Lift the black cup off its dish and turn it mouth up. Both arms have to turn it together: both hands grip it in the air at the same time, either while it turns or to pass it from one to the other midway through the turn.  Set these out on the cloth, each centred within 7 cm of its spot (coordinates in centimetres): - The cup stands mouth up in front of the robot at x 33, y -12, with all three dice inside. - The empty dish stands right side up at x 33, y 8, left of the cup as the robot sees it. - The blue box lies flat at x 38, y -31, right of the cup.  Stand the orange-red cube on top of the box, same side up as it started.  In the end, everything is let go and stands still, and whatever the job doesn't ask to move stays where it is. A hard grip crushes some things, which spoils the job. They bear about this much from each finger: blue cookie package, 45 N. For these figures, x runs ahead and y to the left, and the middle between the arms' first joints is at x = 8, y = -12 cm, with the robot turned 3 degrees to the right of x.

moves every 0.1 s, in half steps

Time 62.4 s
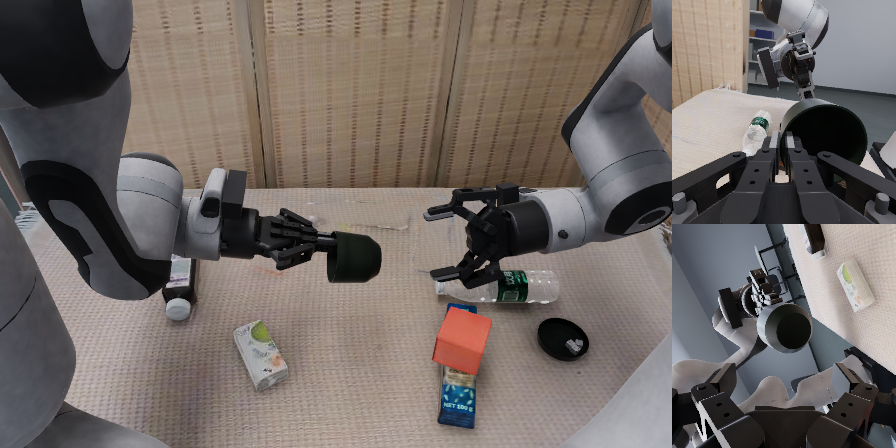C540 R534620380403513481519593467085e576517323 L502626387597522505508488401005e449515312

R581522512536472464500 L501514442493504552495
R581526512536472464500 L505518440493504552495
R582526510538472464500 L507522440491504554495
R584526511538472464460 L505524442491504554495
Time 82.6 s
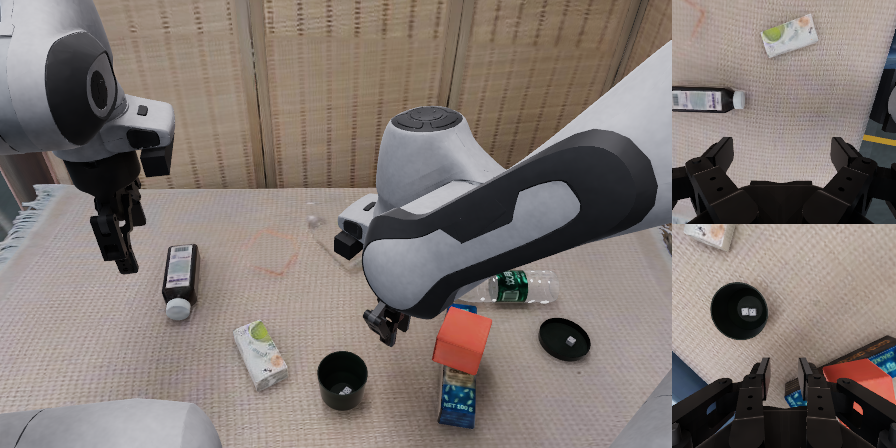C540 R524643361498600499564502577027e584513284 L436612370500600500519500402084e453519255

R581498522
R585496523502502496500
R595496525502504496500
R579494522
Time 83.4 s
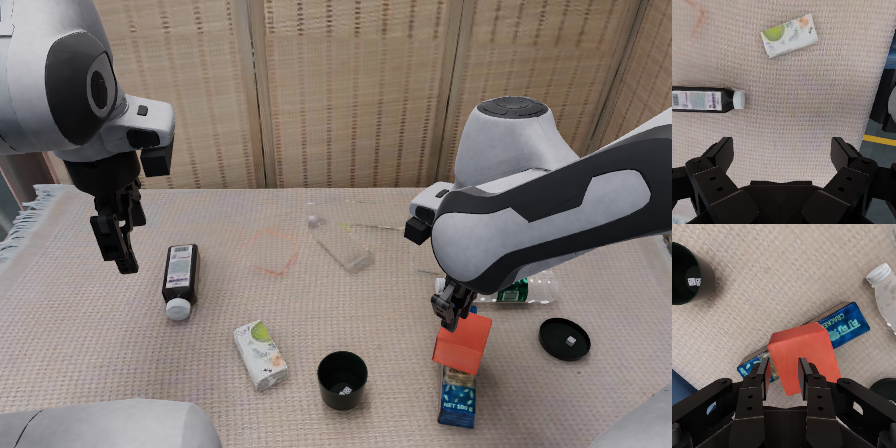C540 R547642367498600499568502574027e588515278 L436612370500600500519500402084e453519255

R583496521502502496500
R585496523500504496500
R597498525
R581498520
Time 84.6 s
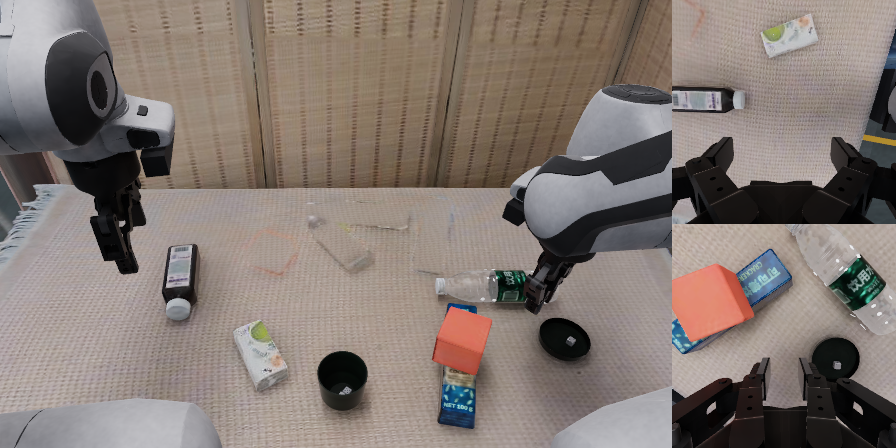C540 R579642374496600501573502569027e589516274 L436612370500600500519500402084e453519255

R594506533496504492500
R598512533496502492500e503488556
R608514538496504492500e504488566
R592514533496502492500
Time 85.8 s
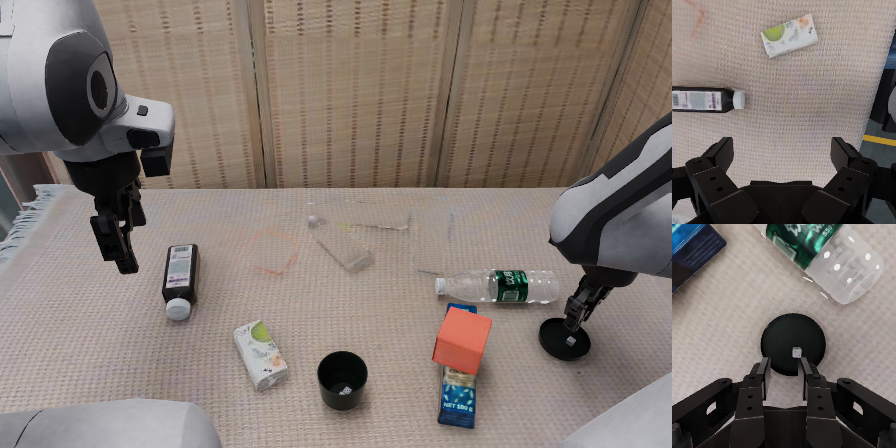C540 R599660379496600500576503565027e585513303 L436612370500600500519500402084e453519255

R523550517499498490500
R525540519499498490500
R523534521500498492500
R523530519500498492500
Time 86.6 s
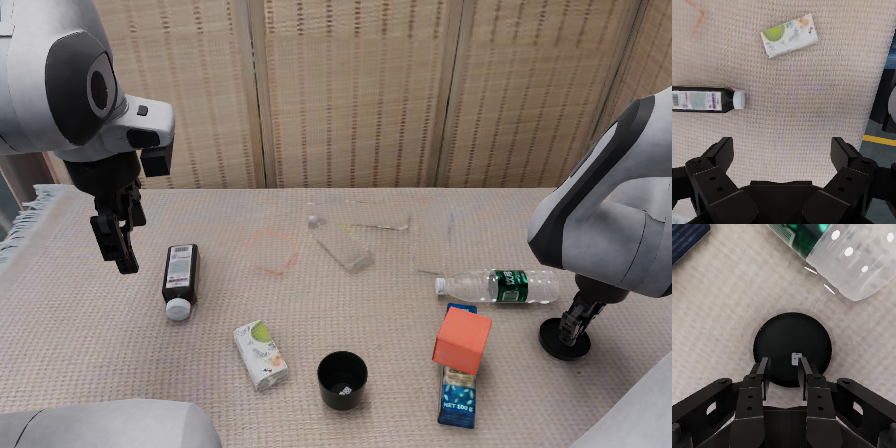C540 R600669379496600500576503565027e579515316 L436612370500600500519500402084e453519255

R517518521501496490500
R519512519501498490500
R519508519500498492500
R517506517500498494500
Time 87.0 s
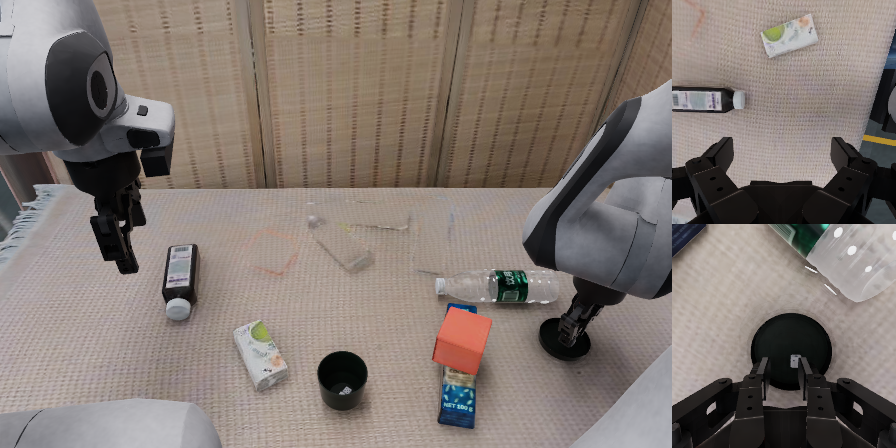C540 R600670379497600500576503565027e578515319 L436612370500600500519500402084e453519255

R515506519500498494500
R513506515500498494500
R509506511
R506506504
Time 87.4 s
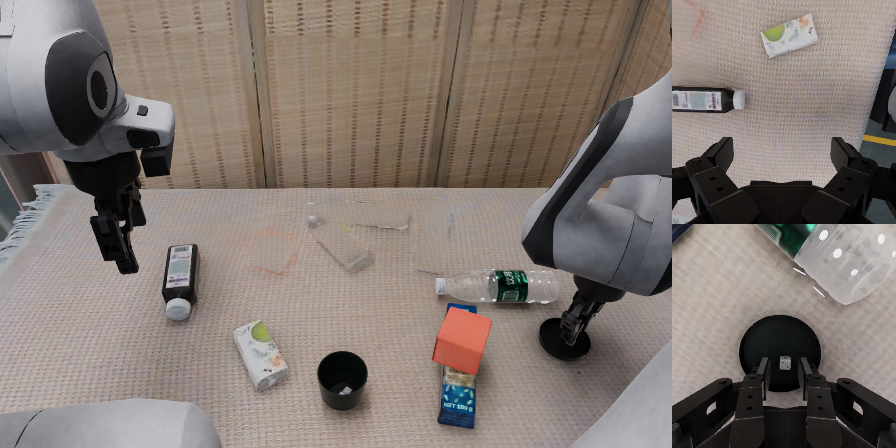C540 R602670381499600500575500566027e577516321 L436612370500600500519500402084e453519255

hold
hold
hold
R496496500
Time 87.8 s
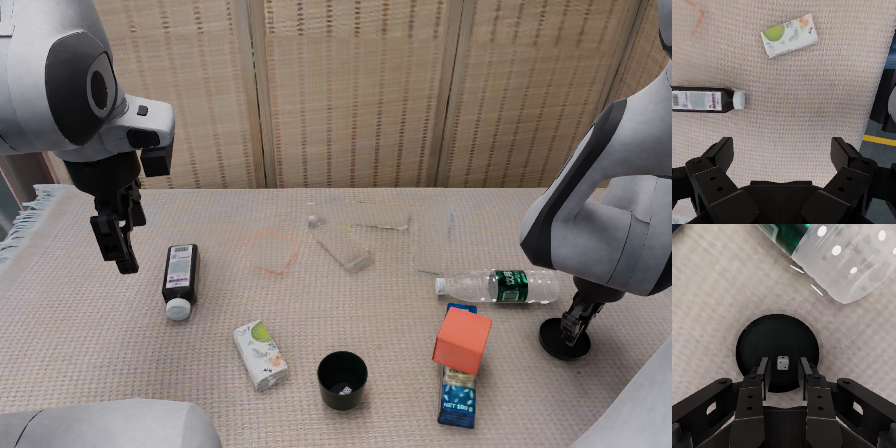C540 R602671382500600499575500566027e576516322 L436612370500600500519500402084e453519255

R496496500
R496496500
R498496500
R498496500
R498496500
R498496500
R498508500
R498518502
R500522500
R506526496
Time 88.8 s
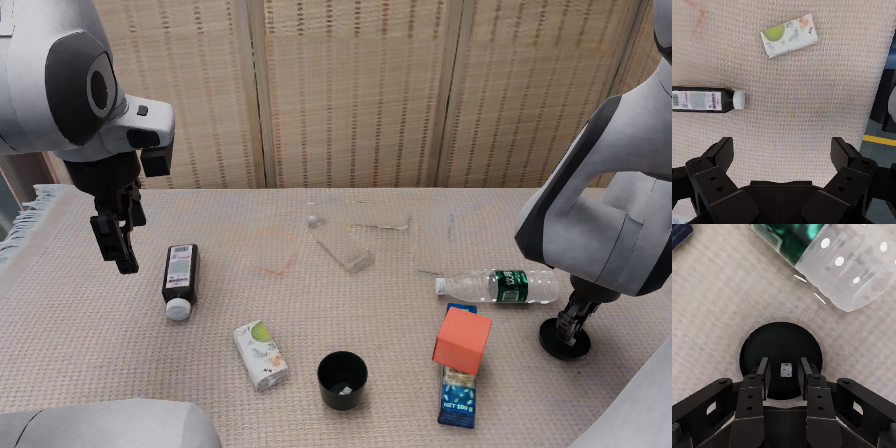C540 R601671382498600501576501566027e575517323 L436612370500600500519500402084e453519255

R514524493
R516520493
R516516497
R512512499
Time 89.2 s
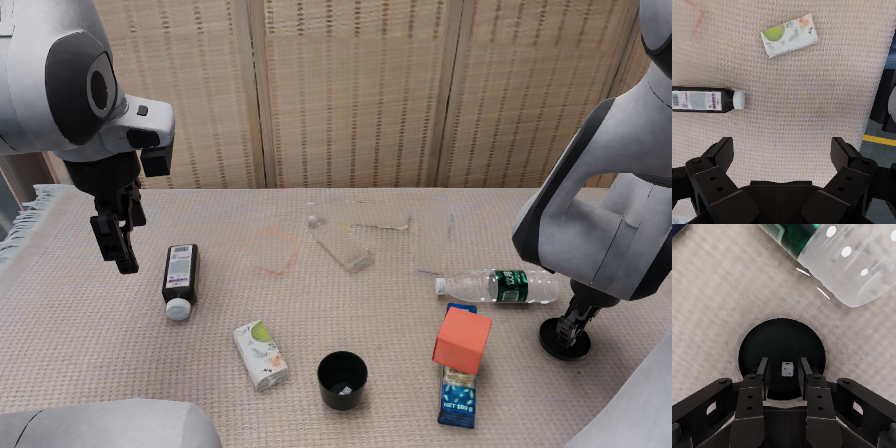C540 R601673381499600501575500566027e575517325 L436612370500600500519500402084e453519255

R510510501
R510510501
R510510501
R510510499
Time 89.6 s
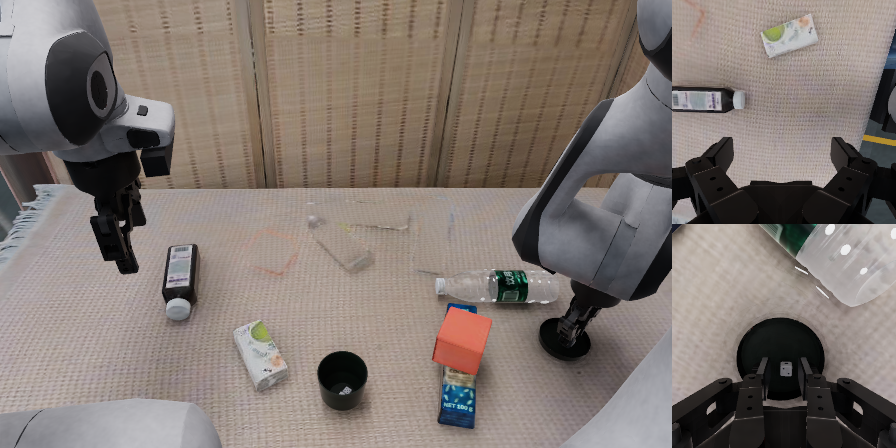C540 R602673381499600501575500566027e574518325 L436612370500600500519500402084e453519255

R508508498498500498474
R504506500498500498474
R502502500500500500478
R498500502500500500487
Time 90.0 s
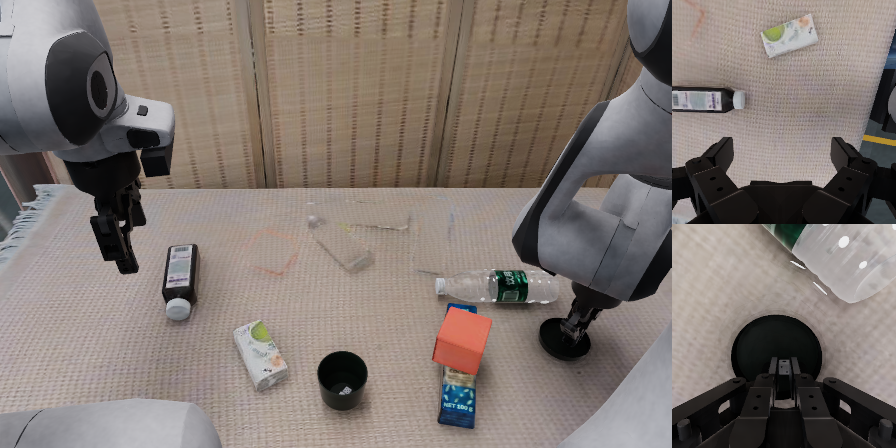C540 R603674381500600500575500566010e574518327 L436612370500600500519500402084e453519255

R498500500500500500490
R498500498500500500490
R498480498500500500490
R498458498
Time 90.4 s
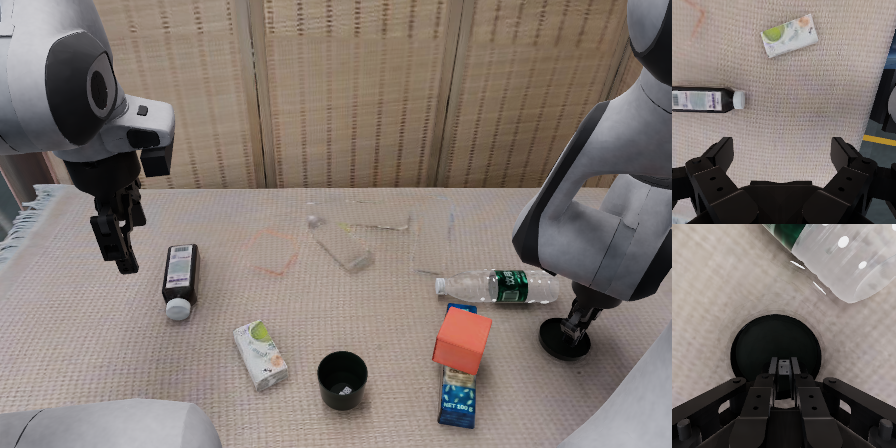C540 R604674382501600500575500567010e575518326 L436612370500600500519500402084e453519255

R496426498
R486398495500504504490
R474378491502506508490
R471366486503508510490
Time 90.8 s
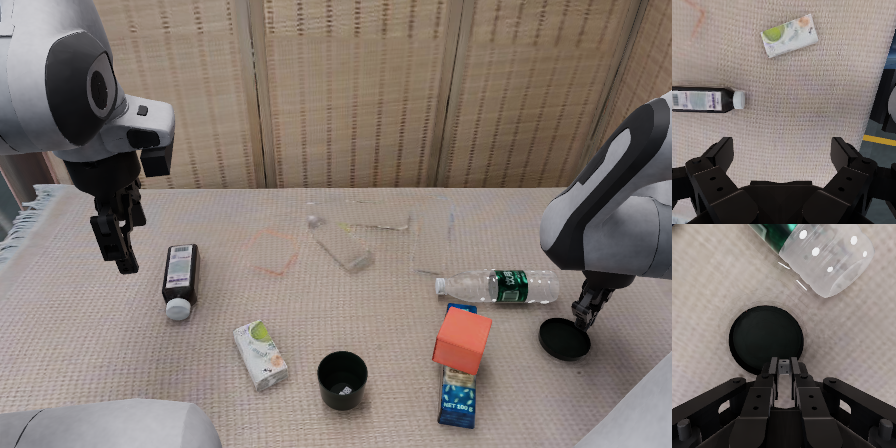C540 R605663383504600498573498568010e581514313 L436612370500600500519500402084e453519255

R475362487505508510490
R483362485504506508490
R487398485504506506490
R491434485
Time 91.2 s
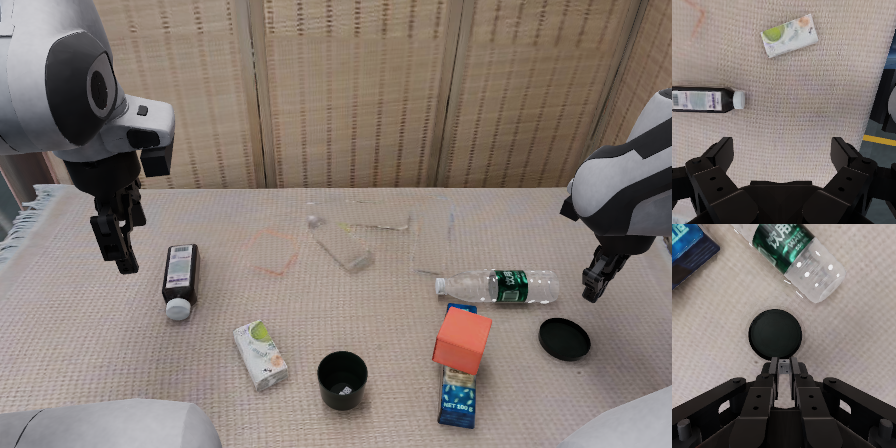C540 R603646383500600500574500567010e590513291 L436612370500600500519500402084e453519255

R493470484
R495490480
R497498480
R497500480
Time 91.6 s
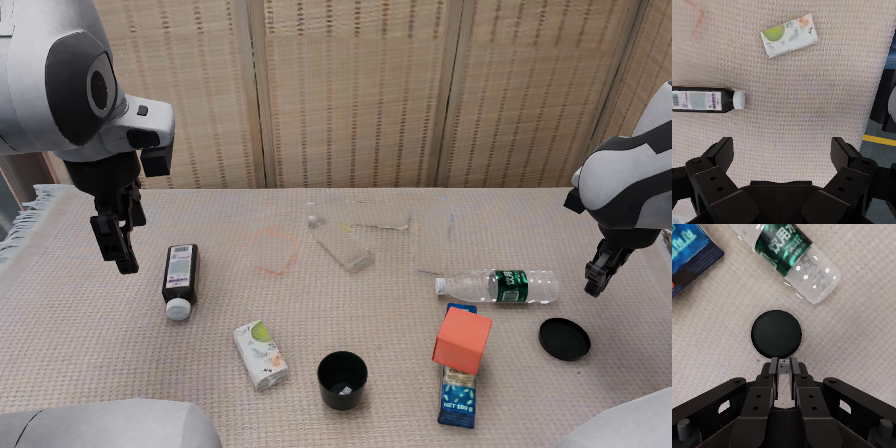C540 R603644383499600500575500566010e591514287 L436612370500600500519500402084e453519255

R495498484
R495496490
R496496494
R498496498
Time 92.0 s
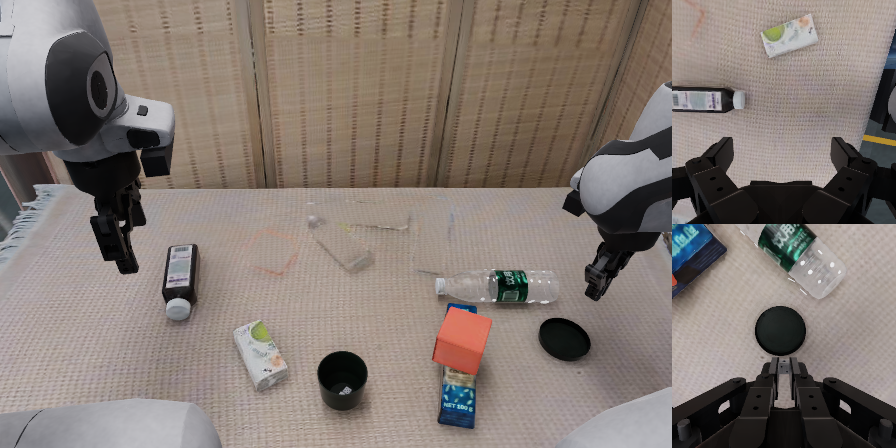C540 R602644381500600500576500565010e592514285 L436612370500600500519500402084e453519255

hold
hold
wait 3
R472502492
R443500485
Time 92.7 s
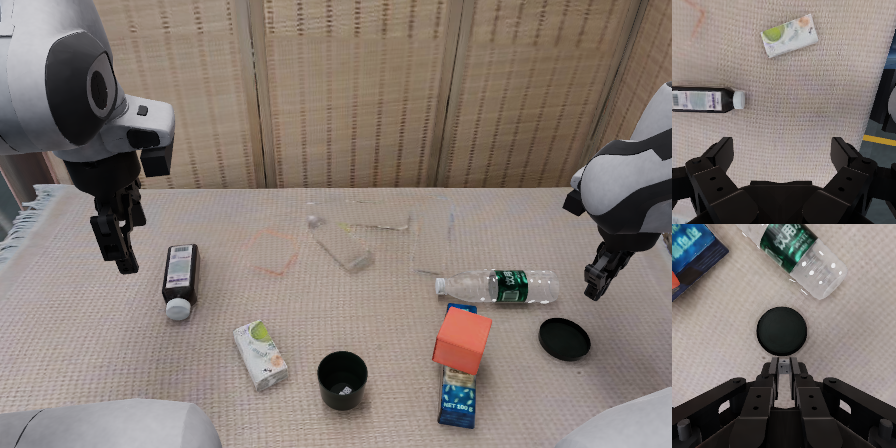C540 R601644381500600500576500565010e592514284 L436612370500600500519500402084e453519255

R417498479
R403496477
R397494476
R395492474
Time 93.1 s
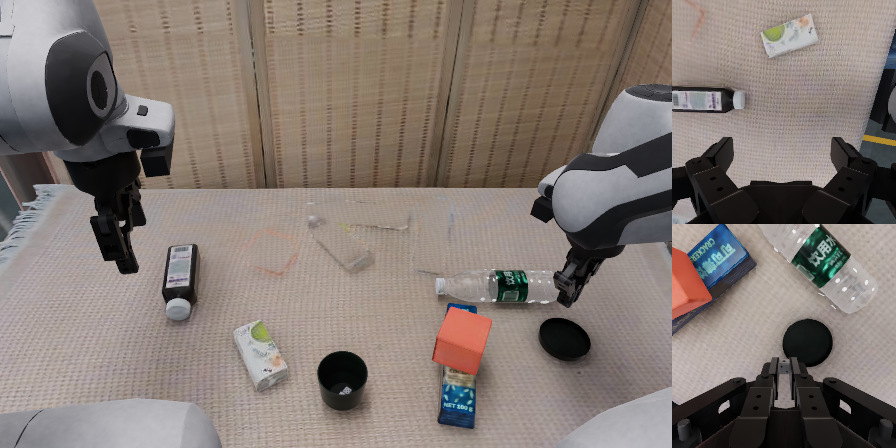C540 R589644378501600499576500565010e591515281 L436612370500600500519500402084e453519255

R419492482
R417492479
R413494479
R401494477
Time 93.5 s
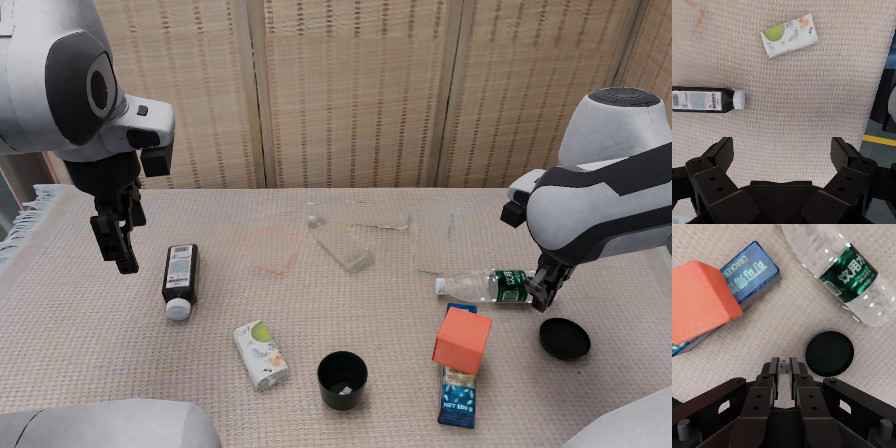C540 R578643375502600500575499566010e592516277 L436612370500600500519500402084e453519255

R415494481
R411494479
R407494477
R395494474
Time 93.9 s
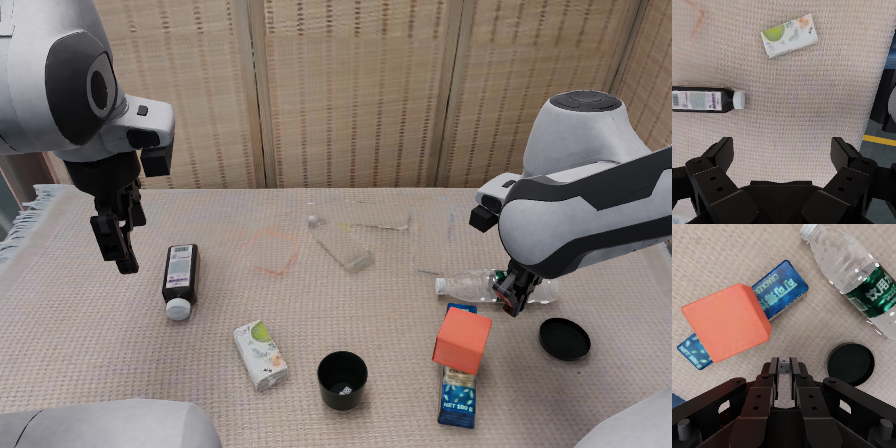C540 R567643372502600501575498566010e592516277 L436612370500600500519500402084e453519255

R413496477e516502507
R411496477e515502511
R407496475
R397494472
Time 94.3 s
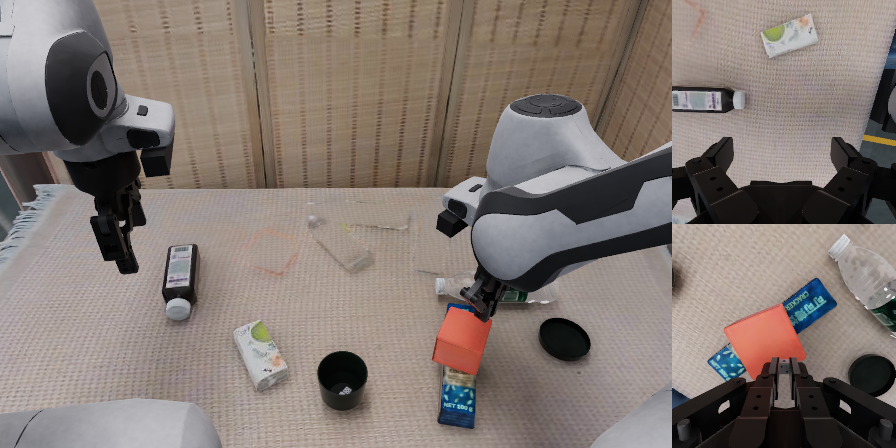C540 R555643369502600501575498566010e593516278 L436612370500600500519500402084e453519255

R415494477
R413496475
R409496475
R397496474
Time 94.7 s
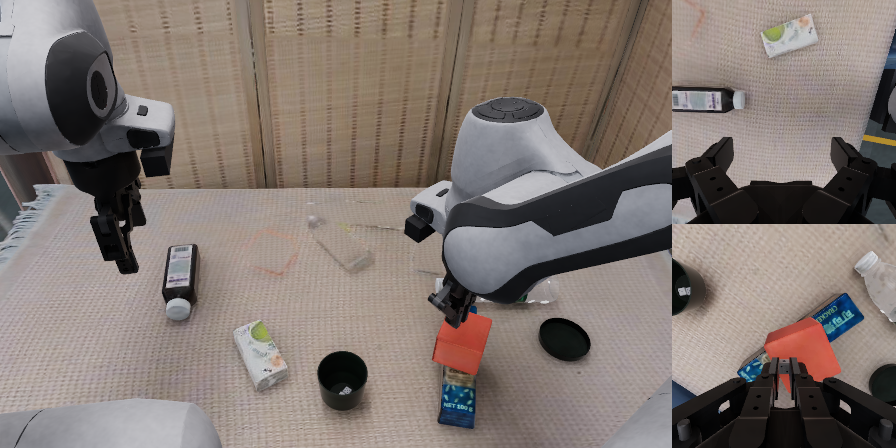C540 R544642366501600501575498566010e594516279 L436612370500600500519500402084e453519255

R413498481
R409500483
R405500485
R393500484
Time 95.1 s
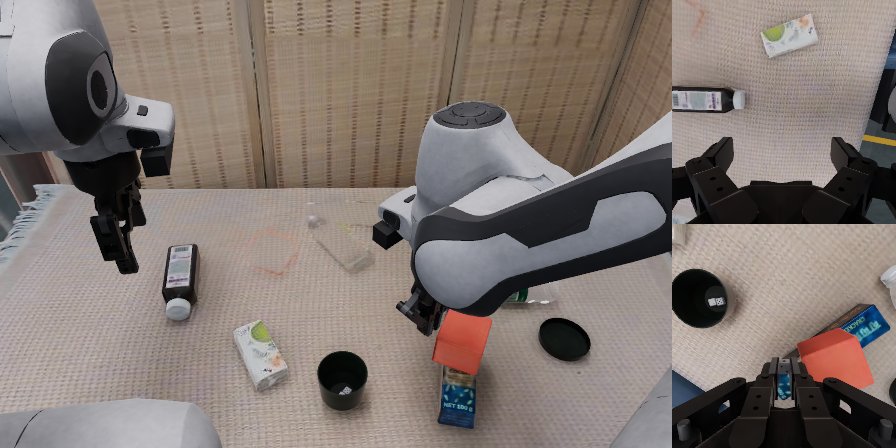C540 R533641362501600501575499566010e593515281 L436612370500600500519500402084e453519255

R408502489
R404504489
R398508488
R387508486
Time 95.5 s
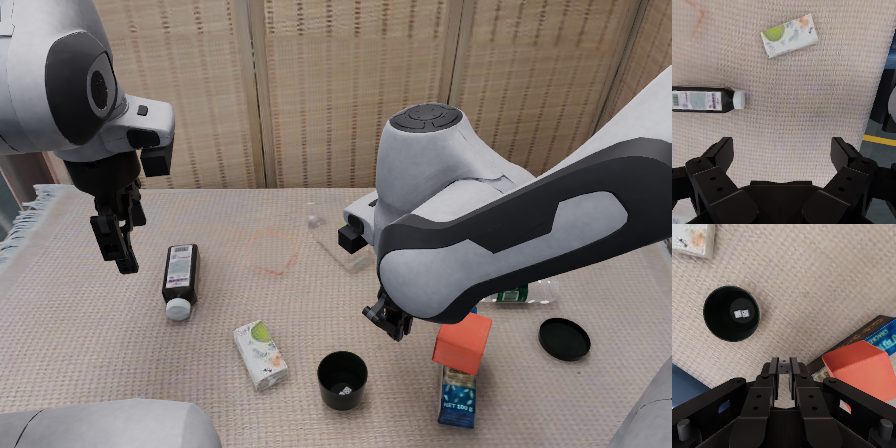C540 R522641359501600501575498566010e589514286 L436612370500600500519500402084e453519255

R402508489
R408532489
R414552491
R412570489
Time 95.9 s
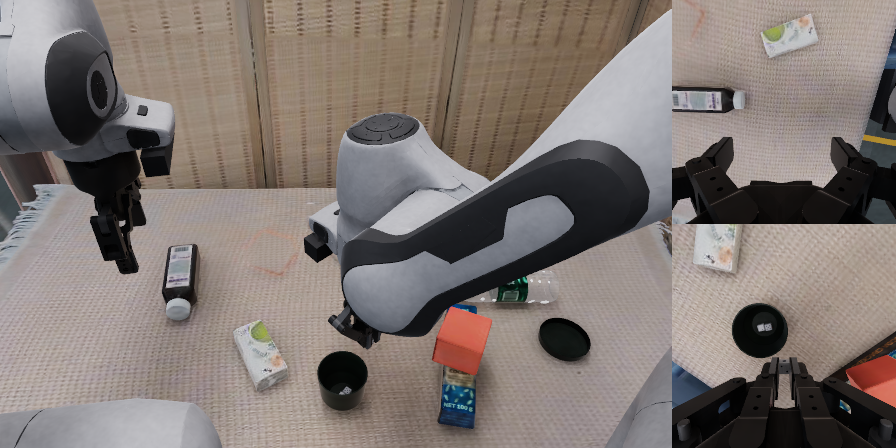C540 R512643357500600502575499566010e582512291 L436612370500600500519500402084e453519255

R428588490
R444592495
R460590500
R468578502
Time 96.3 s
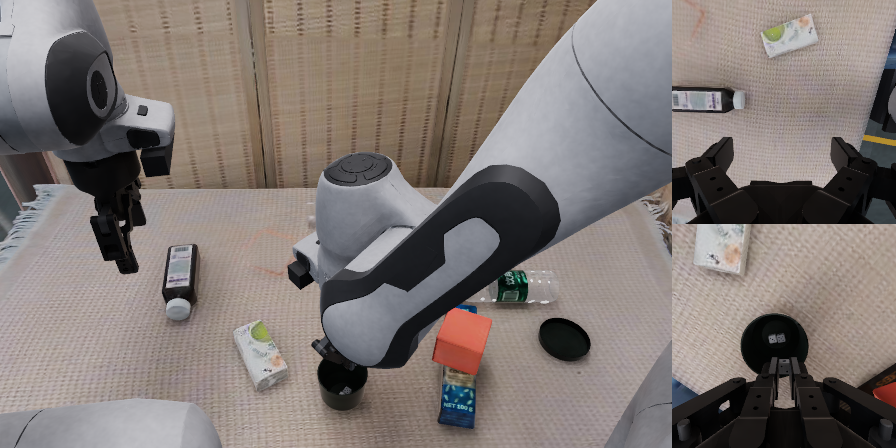C540 R508654356501600501575499566010e571512299 L436612370500600500519500402084e453519255

R470564504
R470552502
R472544502
R474538503
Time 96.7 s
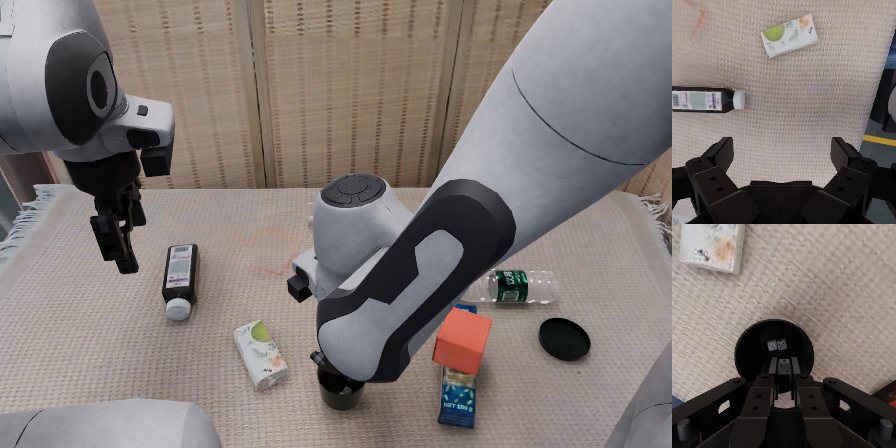C540 R507660356501600501576499565010e564513305 L436612370500600500519500402084e453519255

R474536503
R474534503
R476534501
R476532501
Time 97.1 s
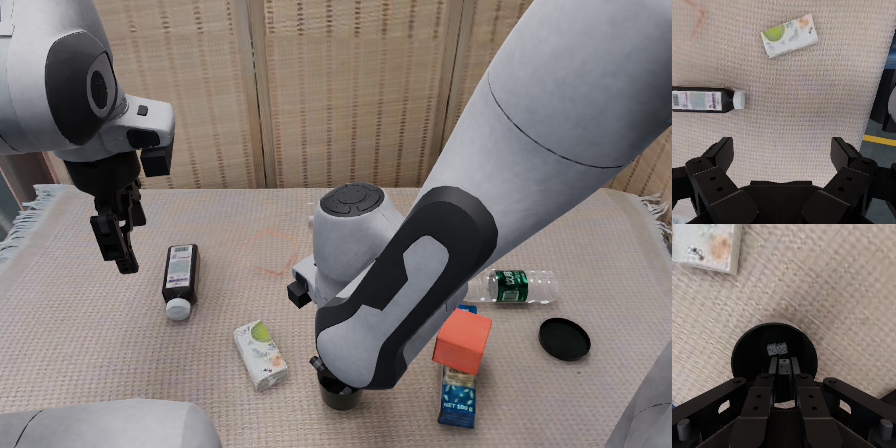C540 R507663356501600500576499565010e561514307 L436612370500600500519500402084e453519255

R476526501
R476520501
R476516503
R478514503
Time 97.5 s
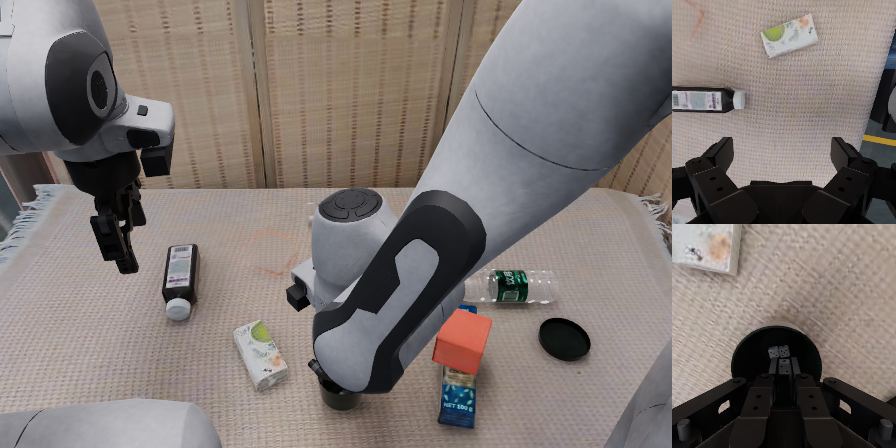C540 R506665356501600500576499565010e559514308 L436612370500600500519500402084e453519255

R482512501
R490510501
R496506502
hold
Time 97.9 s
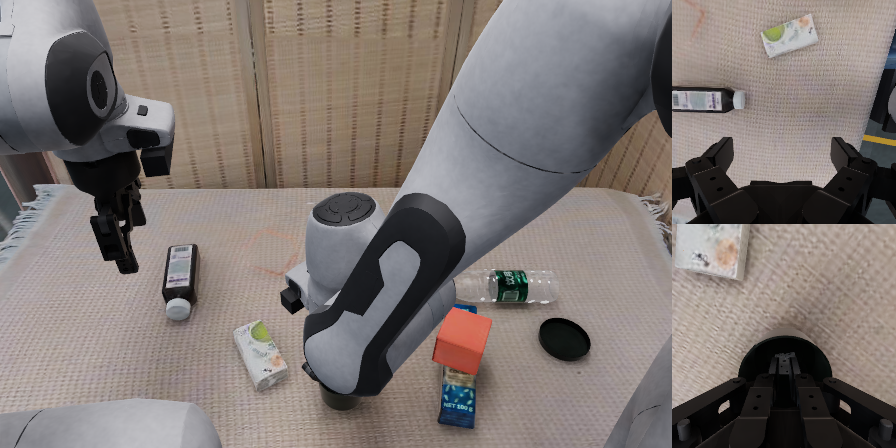C540 R504667356500600500576500565010e557515310 L436612370500600500519500402084e453519255

hold
R502496500
R502496500
R502496500
R502496500
R502496500
R502496500
R502496500
R502496500
R502496500500500500514
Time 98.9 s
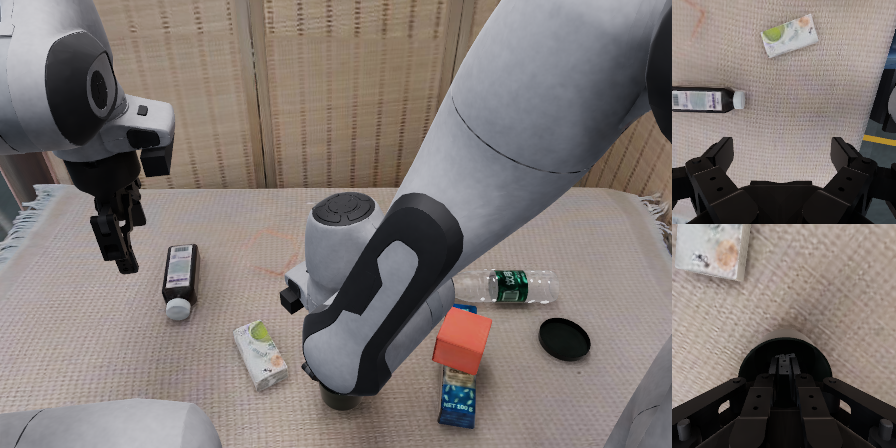C540 R503667356500600500576500565010e556515310 L436612370500600500519500402084e453519255

R502496500500500500506
R504498498500500500506
R504500498
R504500498
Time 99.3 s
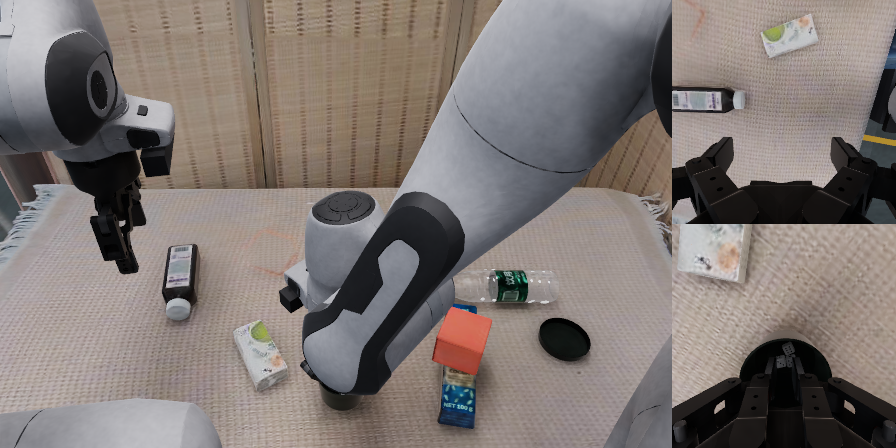C540 R503666356499600500576500565016e557515310 L436612370500600500519500402084e453519255

R506500498
R506500498
R504500498
R504500498
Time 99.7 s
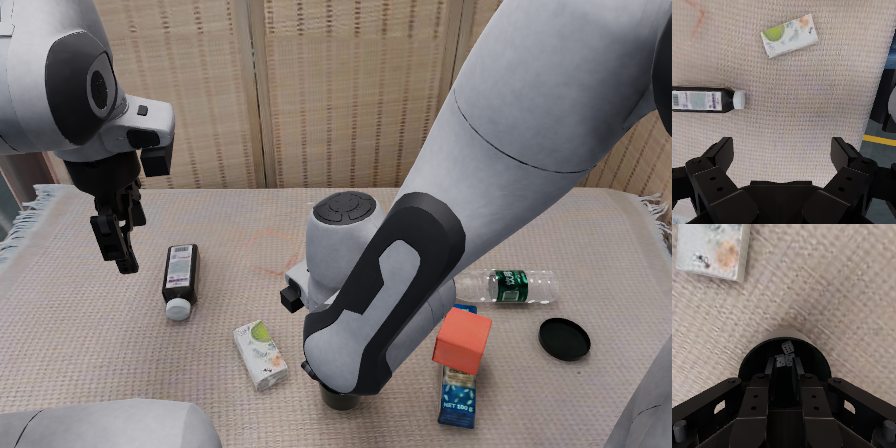C540 R504666356500600500576500565016e557515309 L436612370500600500519500402084e453519255

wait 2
R500466500
R500434500
R508390502
R516356507
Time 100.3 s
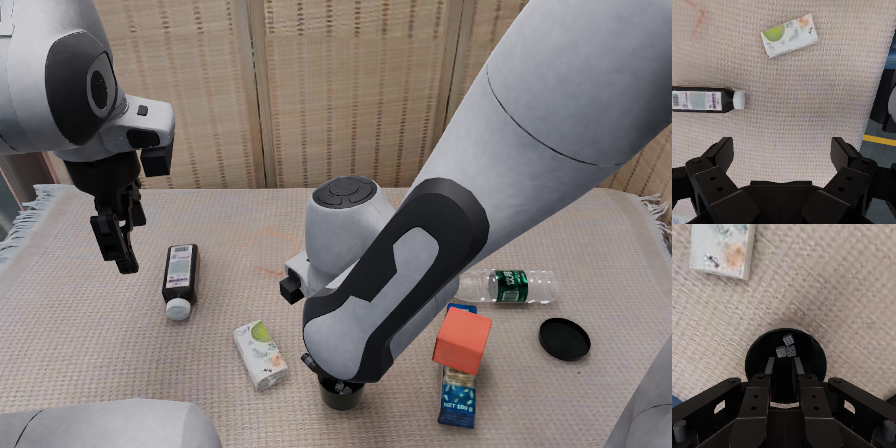C540 R504659356500600499576501566016e564513304 L436612370500600500519500402084e453519255

R543370514
R567396520
R587430521
R573464512
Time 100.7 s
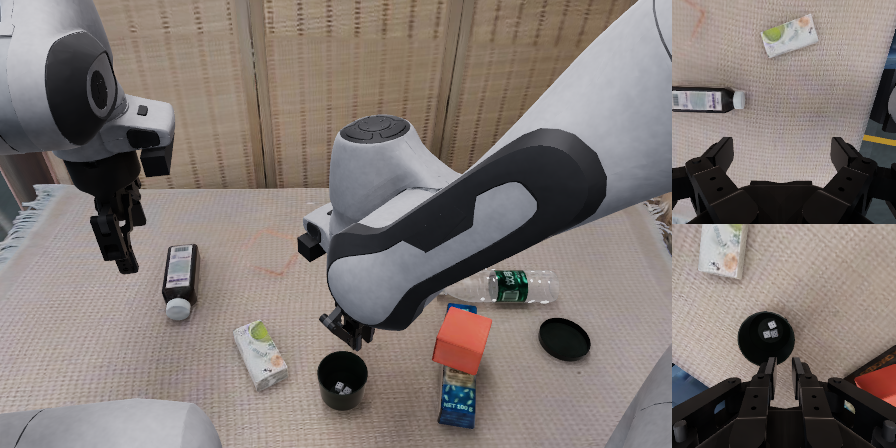C540 R512643359499600499576502565016e580512293 L436612370500600500519500402084e453519255

R578484510
R581494512
R593498519
R577498516
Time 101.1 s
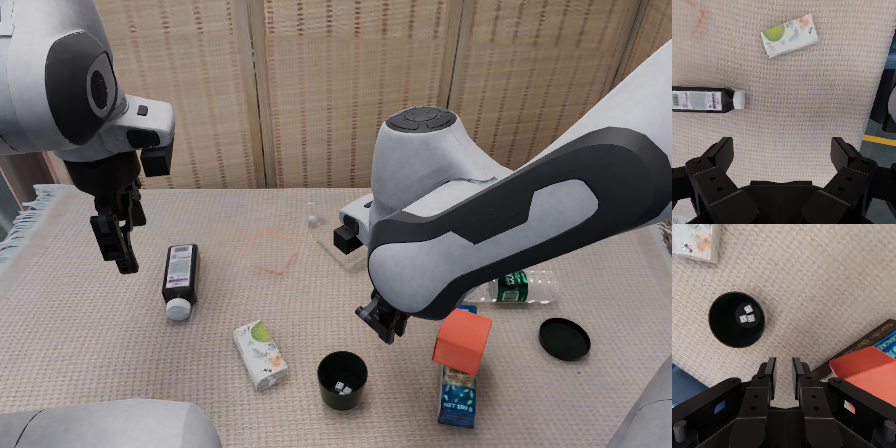C540 R523643360499600499576502565016e587513288 L436612370500600500519500402084e453519255

R579496518502498498510
R583496519502498498510
R593496521502498498507
R577496518
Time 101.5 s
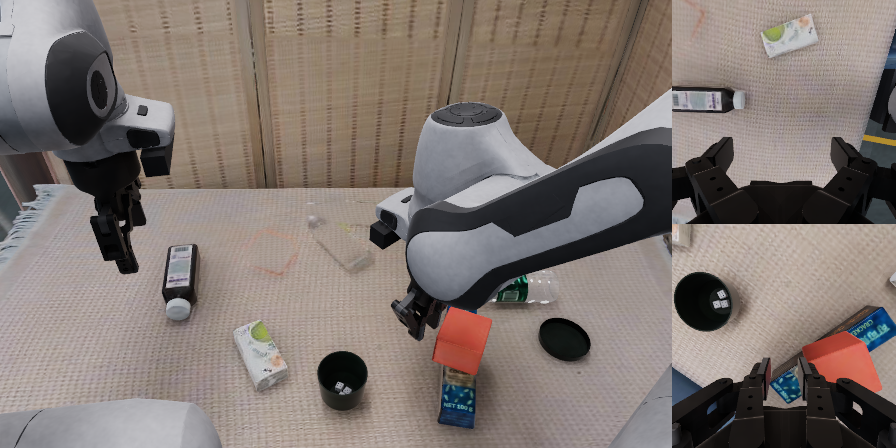C540 R535643363499600498576502565026e591514283 L436612370500600500519500402084e453519255

R579494518
R583494519
R595496521
R579496518
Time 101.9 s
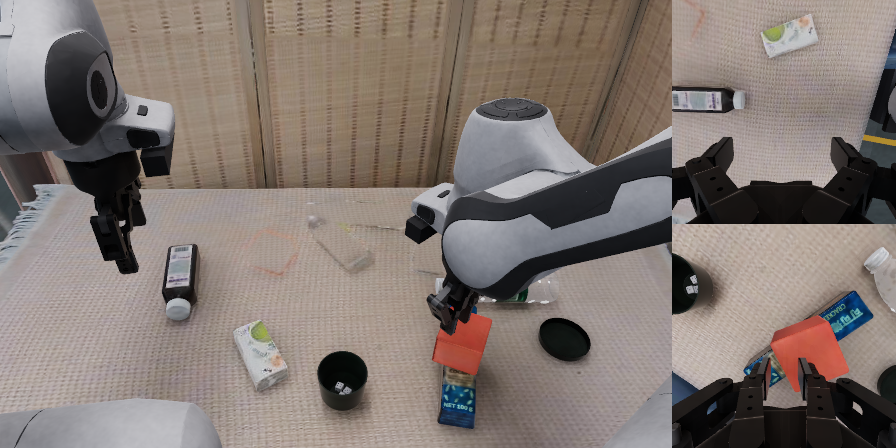C540 R546643365499600498575502566026e594516279 L436612370500600500519500402084e453519255

R581496518
R585496521
R595496523
R579496520
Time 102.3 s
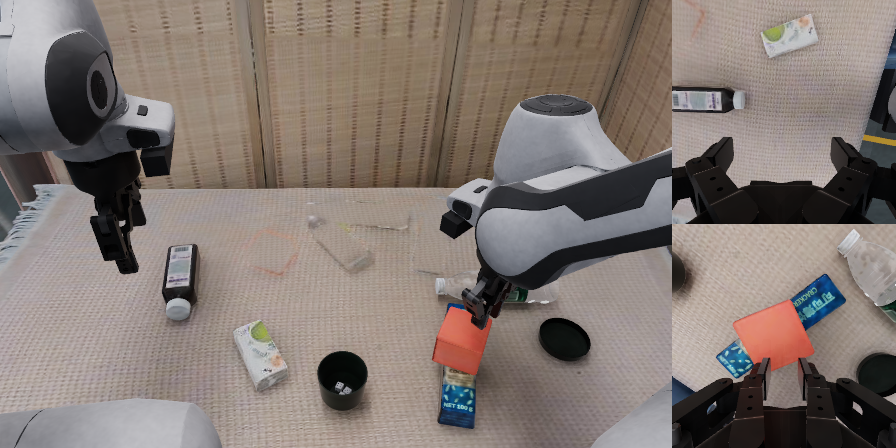C540 R558643368498600499575502566026e595517275 L436612370500600500519500402084e453519255

R583496521
R587496521
R599496523
R583494523
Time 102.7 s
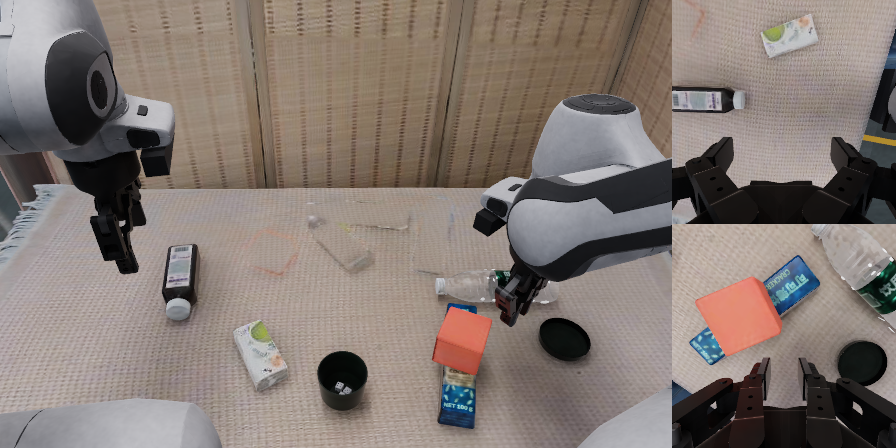C540 R569643369497600499575503566026e595518273 L436612370500600500519500402084e453519255

R587494527
R591496529502500494500
R604500532500500494500e503496520
R589502529500502494500e503494522
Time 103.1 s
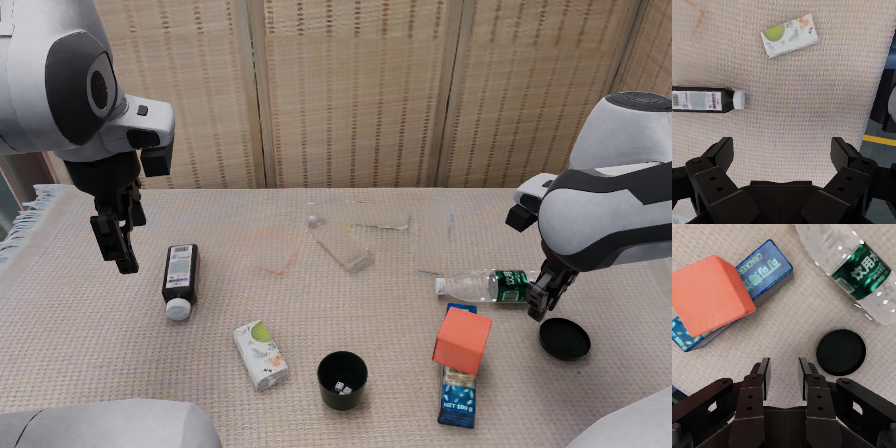C540 R580643372496600500575503566026e596518272 L436612370500600500519500402084e453519255

R581526526498502492500
R573550526498500492500
R575572528499500490500
R561562525499500490500
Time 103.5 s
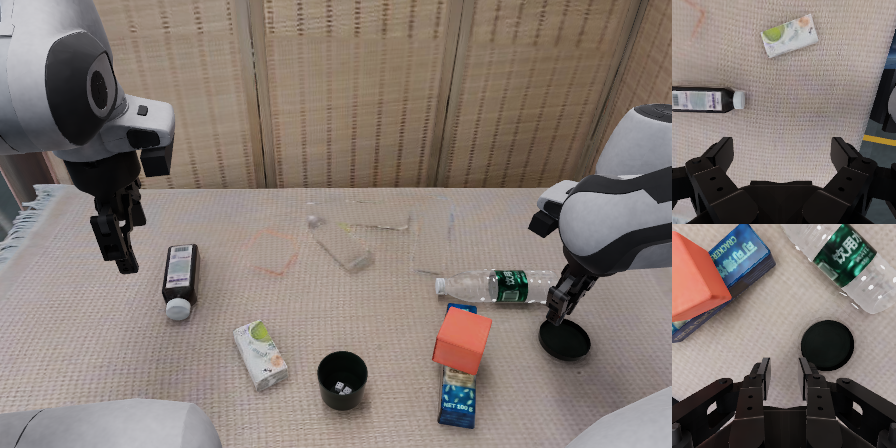C540 R588648373495600500576503565026e596517278 L436612370500600500519500402084e453519255

R547572523499500490500
R533572524499498490500
R523574523499498490500
R519570519498500492500
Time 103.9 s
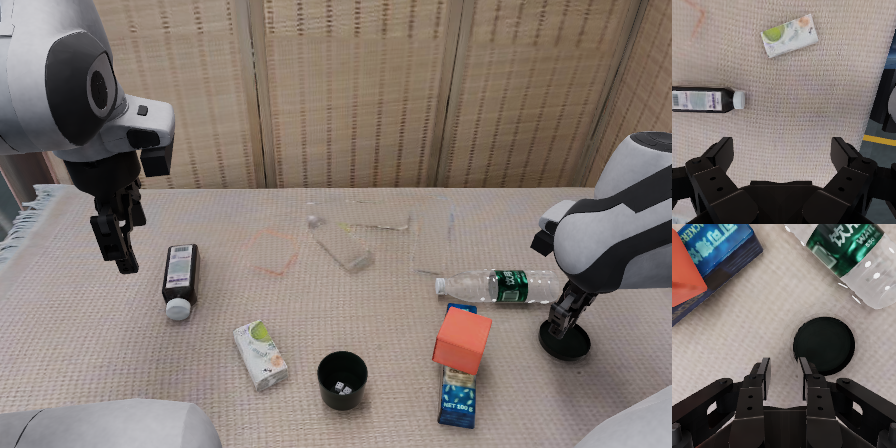C540 R590657373496600500575503566026e592514290 L436612370500600500519500402084e453519255

R517562517498500492500
R519552517498500492500
R519542517500500492500
R519536519500500492500
